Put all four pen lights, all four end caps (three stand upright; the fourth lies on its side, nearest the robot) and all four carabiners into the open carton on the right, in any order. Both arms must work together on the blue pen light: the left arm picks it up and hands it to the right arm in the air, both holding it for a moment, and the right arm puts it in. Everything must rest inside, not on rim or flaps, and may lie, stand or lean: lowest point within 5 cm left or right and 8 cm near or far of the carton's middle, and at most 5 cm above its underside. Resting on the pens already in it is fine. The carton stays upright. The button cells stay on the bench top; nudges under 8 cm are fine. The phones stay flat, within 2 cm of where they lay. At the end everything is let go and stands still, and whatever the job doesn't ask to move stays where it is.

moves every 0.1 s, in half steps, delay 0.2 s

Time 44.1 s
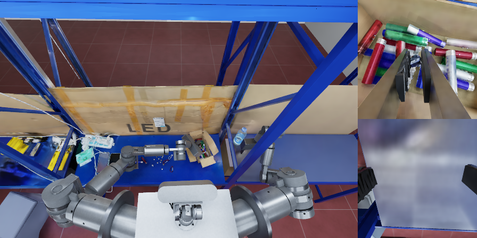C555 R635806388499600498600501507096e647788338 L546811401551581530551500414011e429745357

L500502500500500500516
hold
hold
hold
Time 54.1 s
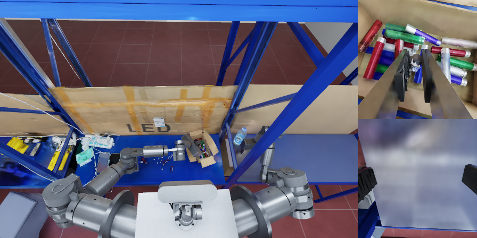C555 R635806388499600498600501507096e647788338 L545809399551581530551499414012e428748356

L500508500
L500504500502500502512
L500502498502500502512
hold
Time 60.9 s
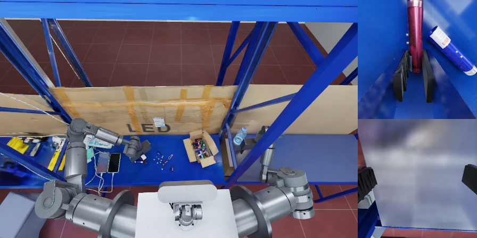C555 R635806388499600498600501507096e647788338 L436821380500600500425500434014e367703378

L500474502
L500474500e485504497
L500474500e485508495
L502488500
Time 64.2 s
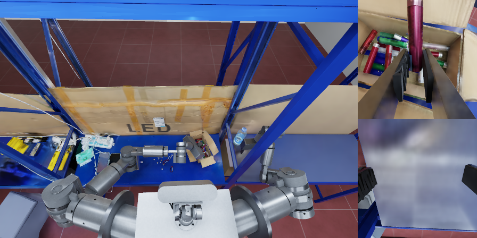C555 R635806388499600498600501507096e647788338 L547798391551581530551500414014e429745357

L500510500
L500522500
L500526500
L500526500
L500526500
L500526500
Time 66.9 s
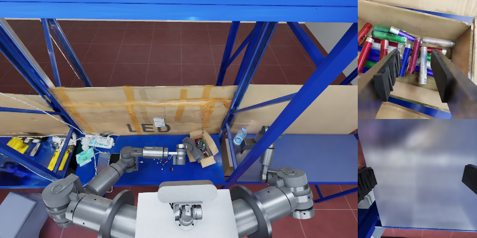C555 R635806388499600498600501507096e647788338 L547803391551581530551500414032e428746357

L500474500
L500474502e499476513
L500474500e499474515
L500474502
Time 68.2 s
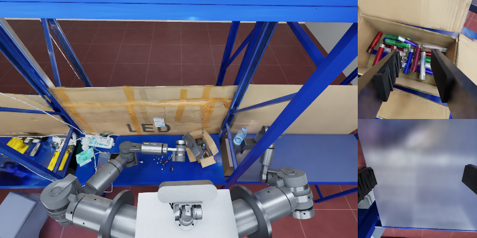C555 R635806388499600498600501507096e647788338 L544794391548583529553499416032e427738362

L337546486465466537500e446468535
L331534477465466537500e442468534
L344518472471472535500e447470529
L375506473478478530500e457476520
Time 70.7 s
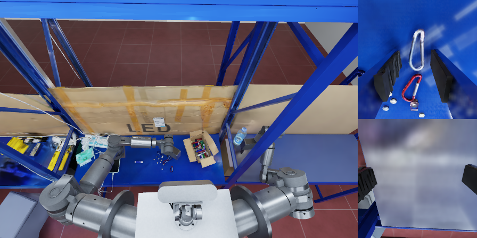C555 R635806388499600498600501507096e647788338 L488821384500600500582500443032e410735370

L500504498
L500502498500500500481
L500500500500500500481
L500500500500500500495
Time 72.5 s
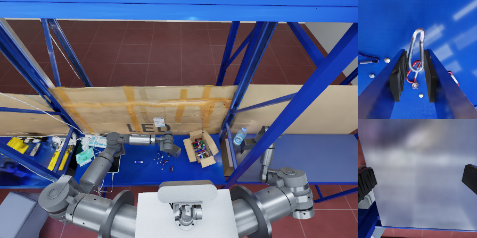C555 R635806388499600498600501507096e647788338 L488810384500600500582500443017e409730372

hold
hold
hold
L518500506503502495500e505504497
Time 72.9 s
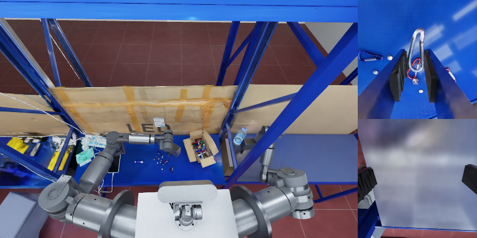C555 R635806388499600498600501507096e647788338 L488808384500600500582500443017e410729372

L564498520513510485500e521514491
L614494531520522473500e537524481
L650484535527530465500e547532473
L666470536534532461500e554538467
L662458526535532463500e553538463
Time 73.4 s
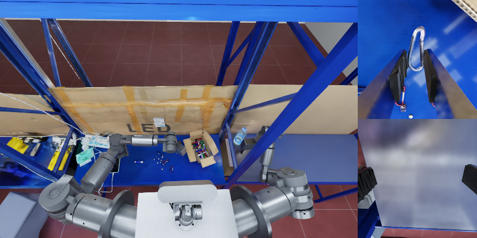C555 R635806388499600498600501507096e647788338 L507806390517598512574495433017e415732369

L641454517532530470500e549532464
L609460508528524477500e538526471
L564476500515514486500e520516481
L522492497505504495500e507506494
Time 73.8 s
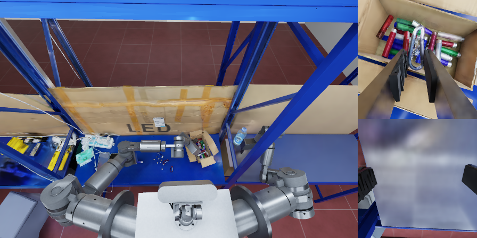C555 R635806388499600498600501507096e647788338 L541796396546584528555498416018e426739362

hold
hold
hold
hold
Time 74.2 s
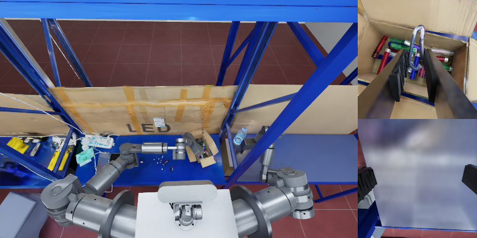C555 R635806388499600498600501507096e647788338 L546794396551581530551500414018e428741360

L500510500
L500520500
L498524500
L498524500
L500524500
L500524500
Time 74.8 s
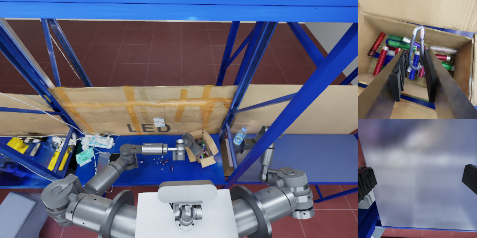C555 R635806388499600498600501507096e647788338 L546798396551581530551500414018e428743359

L500522500
L500522500
L500524500
L500524498
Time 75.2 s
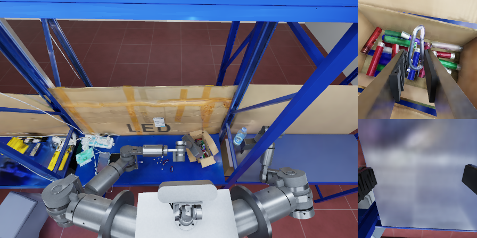C555 R635806388499600498600501507096e647788338 L546803396551581530552500414018e428745358

L498522498e498500500
L498522500e500498502
L498518502
L500518500
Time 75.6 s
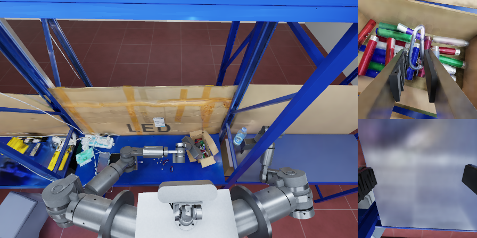C555 R635806388499600498600501507096e647788338 L546808396551581530551500414018e428746357

L500512500
L500508500
L500504500500502500519
L500500500500502500519
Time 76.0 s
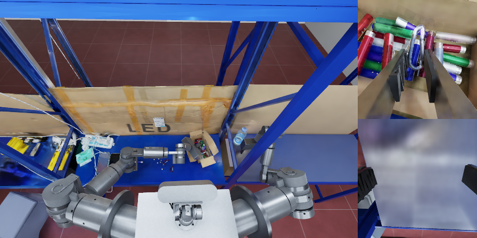C555 R635806388499600498600501507096e647788338 L546811396551581530552500414018e428747356

hold
hold
hold
hold
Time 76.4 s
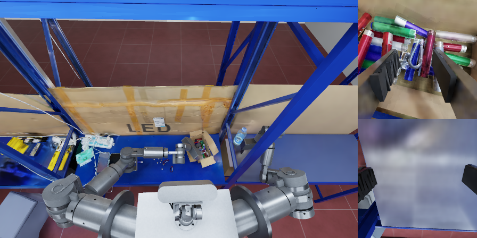C555 R635806388499600498600501507096e647788338 L546812396551581530551500414036e428747356

L500490500
L500478500
L500474500
L500474500
L500474500
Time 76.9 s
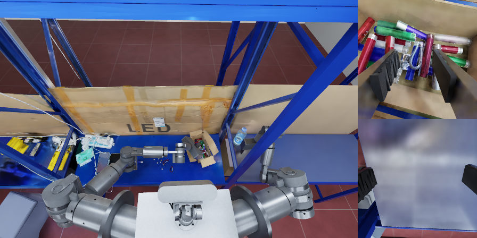C555 R635806388499600498600501507096e647788338 L546809396551581530551500414036e428746357

L500474500
L500474502
L500474502
L502474500
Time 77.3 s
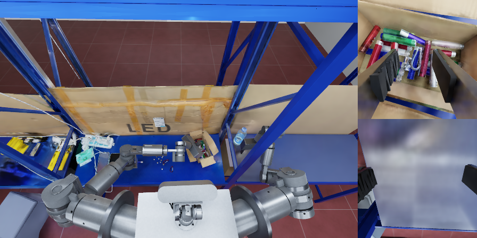C555 R635806388499600498600501507096e647788338 L546803396551581530551500414036e427744359

L502476500
L500476500e501476512
L500474500e499474513
L498472502
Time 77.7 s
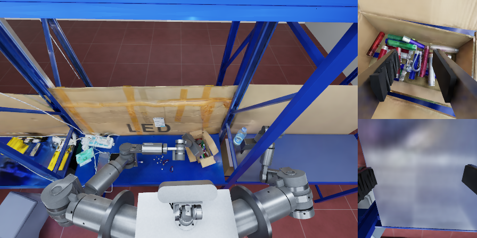C555 R635806388499600498600501507096e647788338 L546798396551581530551500414036e427741360

L500474500
L500486500
hold
hold
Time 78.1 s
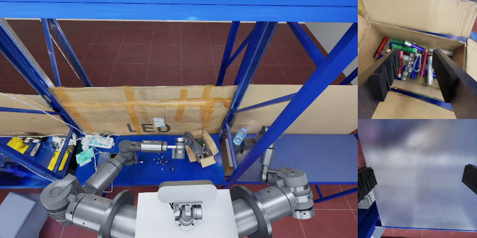C555 R635806388499600498600501507096e647788338 L546792396551581530551500414036e427737362

hold
L498500500500502502500e502496502
L493502497503508505500e497486507
L484506493507518511500e491476514
L472512492510528518500e486466520
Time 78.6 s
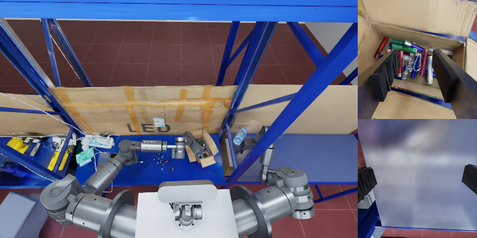C555 R635806388499600498600501507096e647788338 L545792396551581530549501413036e427735363

L460516495511534522500e481456525
L444520496512538524500e476446528
L428526498513540528500e472438529
L414530501510542533500e471434527
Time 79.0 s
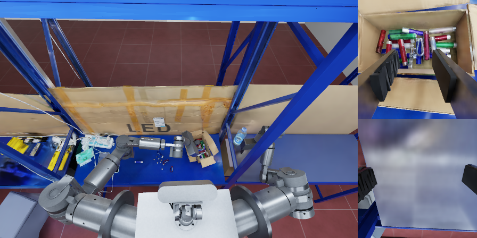C555 R635806388499600498600501507096e647788338 L538796393545586524527513405036e424727367

L400532504508542533500e469430526
L387530507505540532500e464428523
L376528512501536531500e462428521
L369524512497534530500e463428517
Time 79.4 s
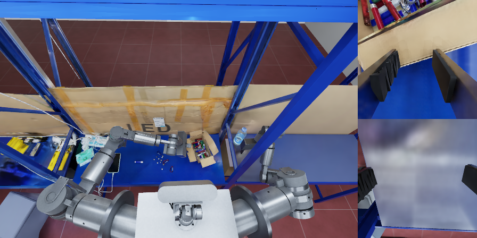C555 R635806388499600498600501507096e647788338 L518803393530594517490521403036e417713373

L369518510494530528500e466432512
L377512508493524524500e467438508
L386506504490520521500e468444505
L400500500491516516500e472450502
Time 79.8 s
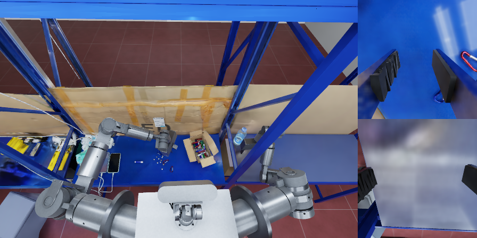C555 R635806388499600498600501507096e647788338 L489809394512599508462512408036e409698376

L418498500492512512500e476460501
L440498499494508508500e482472500
L467498499497504503500e490482500
L488498501e496494499
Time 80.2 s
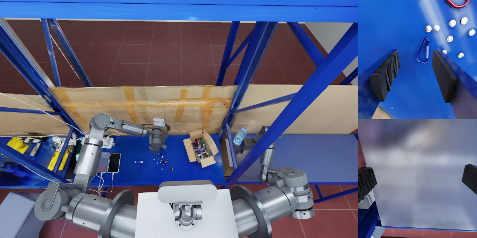C555 R635806388499600498600501507096e647788338 L469809393501600501451501413036e404689377

hold
hold
hold
hold
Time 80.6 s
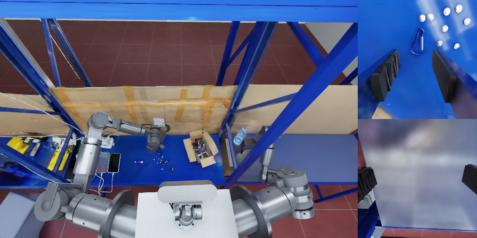C555 R635806388499600498600501507096e647788338 L467809393500600500450500414036e402687377

L498512500
L498522498
L498524498
L500524500
L500524500
L500524498
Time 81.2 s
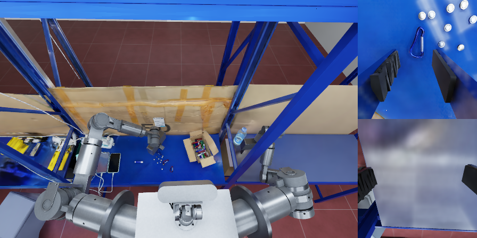C555 R635806388499600498600501507096e647788338 L466813393501600500450500414036e403690377

L500524498
L500522500
L500518500
L500514500
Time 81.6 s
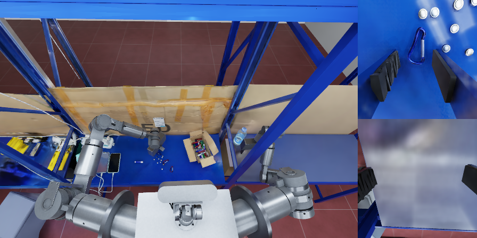C555 R635806388499600498600501507096e647788338 L466818393500600500450500414036e404693377

L500508500
L500506498
L500504500
L500504500
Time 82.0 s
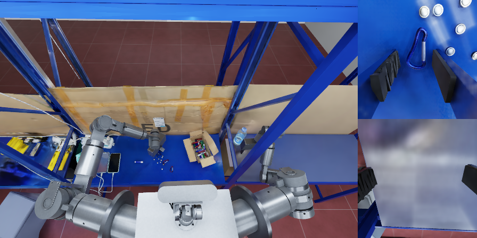C555 R635806388499600498600501507096e647788338 L466821393500600500450500414036e405695377

L500502500500502500481
L500500500500502500481
L500500500500500500495
hold
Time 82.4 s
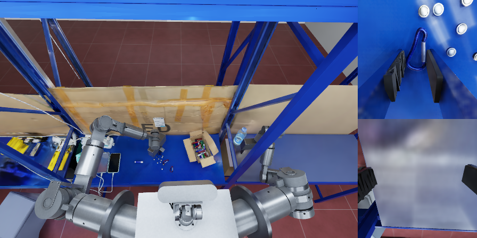C555 R635806388499600498600501507096e647788338 L466822393500600500449500414022e405696377

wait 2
L500488500500500500506
L500478500
L500474500
L500474500
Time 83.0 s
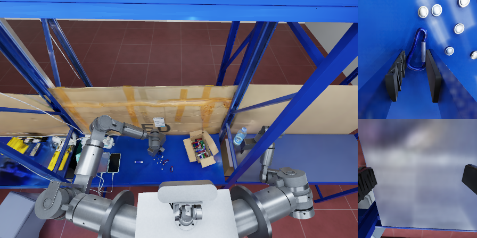C555 R635806388499600498600501507096e647788338 L466820393500600500449500414021e404694377

L500474502
L500474502
L500474500
L500474500
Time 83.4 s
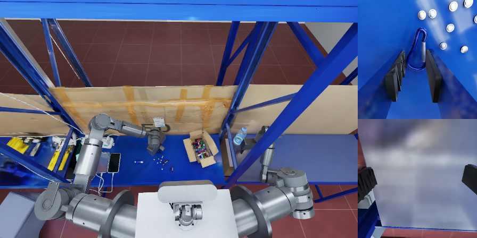C555 R635806388499600498600501507096e647788338 L466814393500600500449500414021e403691377

L500486502
hold
hold
hold
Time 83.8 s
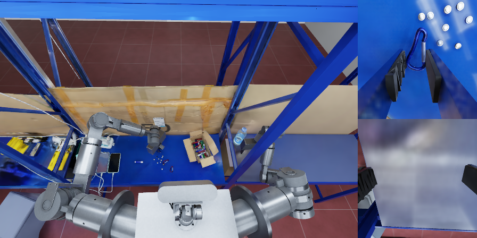C555 R635806388499600498600501507096e647788338 L466811393500600500449500414021e402688377

L508500500e504504499
L531500503503496497500e510514500
L563500504506492490500e516528500
L589498504509490486500e522540499
L612494503510484481500e530552497
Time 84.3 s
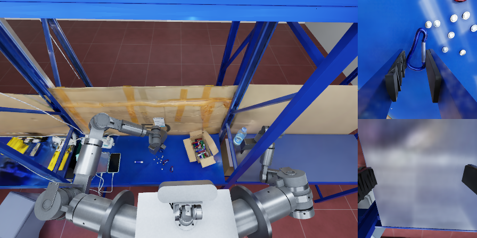C555 R635806388499600498600501507096e647788338 L472810394503600502451503413021e404691377

L630490501509478477500e536562494
L639484499508474473500e539572489
L640476495505470468500e538576485
L636472495501464467500e537580481
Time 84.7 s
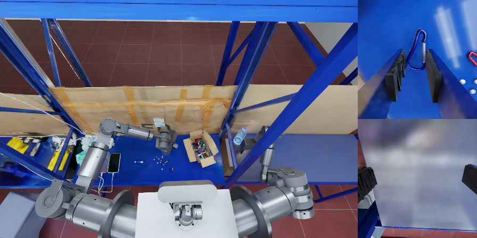C555 R635806388499600498600501507096e647788338 L498808396517598512467517407021e411703376

L627470498496460466500e539582475
L613470499494458464500e536580471
L591474504490456467500e534578468
L574480508487456470500e531572466
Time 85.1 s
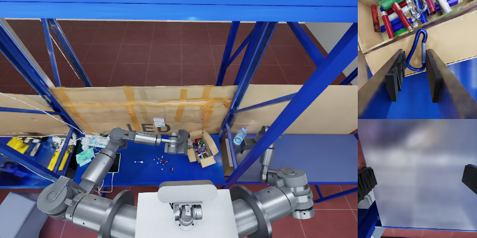C555 R635806388499600498600501507096e647788338 L527801396538590521501522403021e419720371

L558486509485458473500e529564465
L541494509485462479500e523556468
L527502508486468483500e520544471
L515504505489476488500e512532479
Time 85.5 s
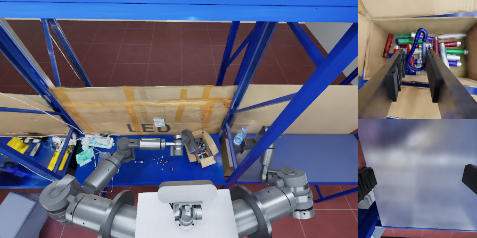C555 R635806388499600498600501507096e647788338 L542796400549583528537509408021e425734364

L507504503494488493500e508518488
L504500501e501508496
hold
hold
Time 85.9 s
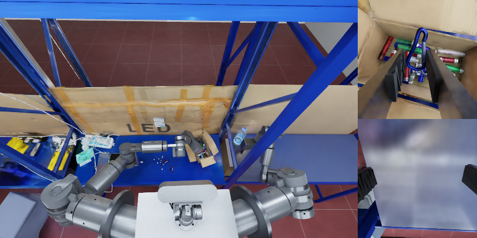C555 R635806388499600498600501507096e647788338 L545796401551581530551500414021e427741360

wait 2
L500512498
L500522500
L500524500
L500524500
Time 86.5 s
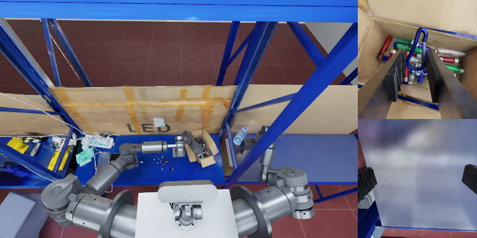C555 R635806388499600498600501507096e647788338 L545798401551580530551500414021e427742360

L500524500
L500524498
L500524498
L500524500
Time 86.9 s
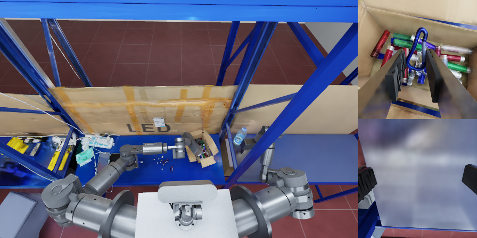C555 R635806388499600498600501507096e647788338 L545803401551580530551500414021e427744358

L500524500
L500524500
L498520500e502498500
L500516500e502496502
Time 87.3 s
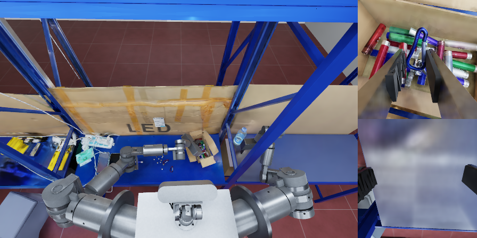C555 R635806388499600498600501507096e647788338 L545808401551580530551500414021e428746357

L500510502
L500508500
L500504500500500500514
L500502500500500500514
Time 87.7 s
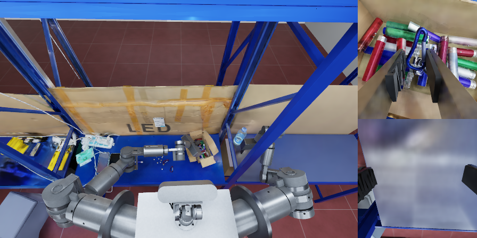C555 R635806388499600498600501507096e647788338 L545811401551580530551500414021e428747357

hold
hold
hold
hold
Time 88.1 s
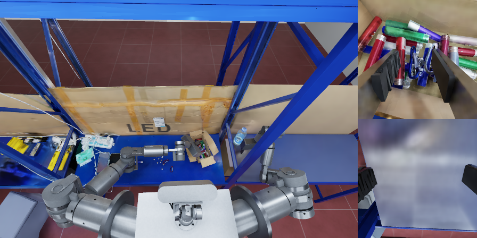C555 R635806388499600498600501507096e647788338 L545812401551581530551500414035e428747357

L500488500
L500476500
L500474500
L500474500
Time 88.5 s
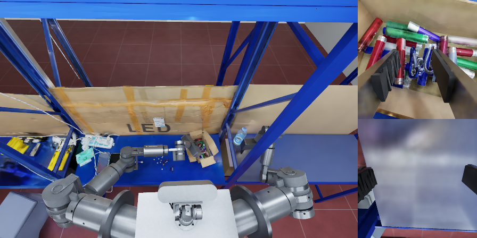C555 R635806388499600498600501507096e647788338 L545810401551581530551500414035e428746357

L500474502
L500474502
L500472500
L500472500
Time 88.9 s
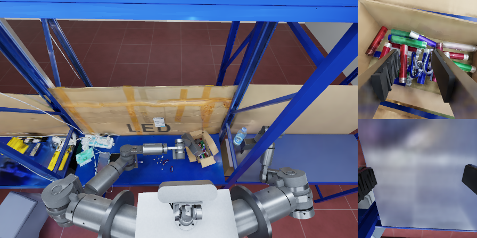C555 R635806388499600498600501507096e647788338 L545805401551581530551500414035e427744359

L500486502
Le501488506
Le501490504
hold
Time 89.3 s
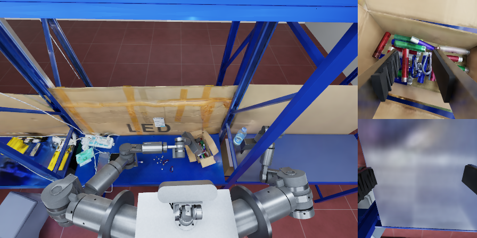C555 R635806388499600498600501507096e647788338 L545801401551581530551500414035e427742360

hold
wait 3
L503496495e504494501
L512490481496500499500e507486503
L524484462493502497500e512474506
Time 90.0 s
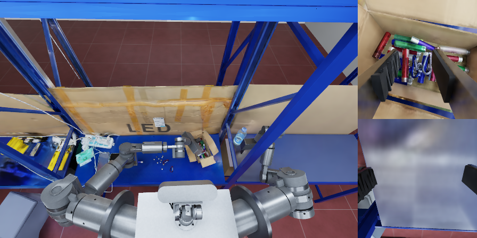C555 R635806388499600498600501507096e647788338 L545801401551581530551500414035e427740361

L533480445491504496500e516462509
L535478430487506497500e519452510
L532478417484504500500e523442509
L524484406482502502500e525434509
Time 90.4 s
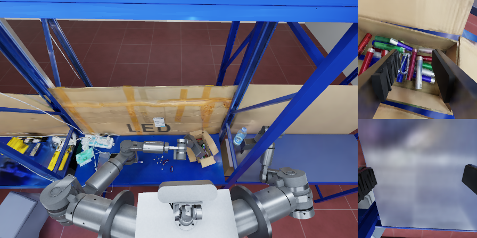C555 R635806388499600498600501507096e647788338 L551797390554581523549492413035e430734362

L512494401481502504500e524428507
L494506403478498509500e526422504
L475516409477494516500e527418500
L457526420478488519500e527416494
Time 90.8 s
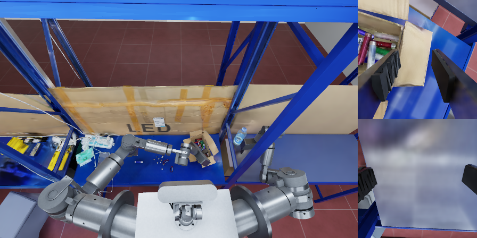C555 R635806388499600498600501507096e647788338 L555796368552585509548479415035e435719363

L440532434480482521500e526414490
L421538452481476525500e524414486
L409540472484470528500e524418480
L399536488488464529500e521422477
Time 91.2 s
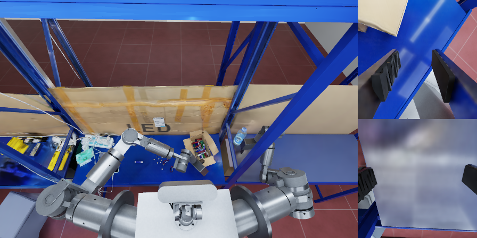C555 R635806388499600498600501507096e647788338 L543802351538593497562473426035e441701362

L394530504490458527500e519426475
L395524518493456524500e517430474
L396516530497456523500e514438472
L403508534499456521500e513446475
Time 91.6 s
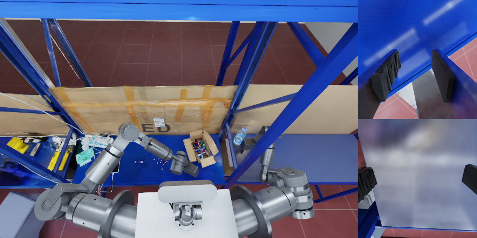C555 R635806388499600498600501507096e647788338 L521811348518598495586482452035e446684357

L414502536502458518500e511452475
L426498535503462514500e509460477
L441496530504470509500e506468482
L458496522503478505500e505478487
